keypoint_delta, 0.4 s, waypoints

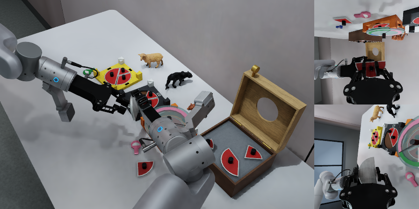R -45 559 574, -39 27 88, 32 94 -15, 45. L -92 580 583, 89 41 -20, 18 9 98, 22. Camera 717, 0 70 71, 100 0 0

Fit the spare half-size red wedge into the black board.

R500500500514542494485458507 L518492499501501506500500497
